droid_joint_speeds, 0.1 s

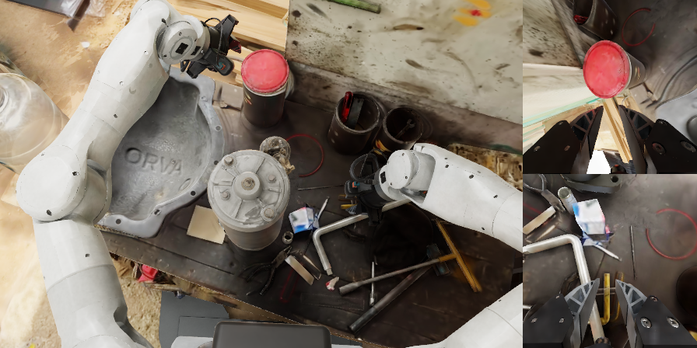R joints 17 -39 -52 -97 44 10 39, 376 -190 39, -4 34 -94, 99 10 0, 26. L joints 3 -62 -9 -54 6 -21 -61, 646 114 235, 37 -38 -85, -59 60 -53, 25. Camera 94 14 1060, 32 2 -95, 6 -100 0

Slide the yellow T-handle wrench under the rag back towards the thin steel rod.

[-0.14, -0.05, 0.00, 0.13, -0.01, -0.10, -0.08, 0.68, 0.00, 0.00, 0.00, 0.00, 0.00, 0.00, 0.00, 0.67]
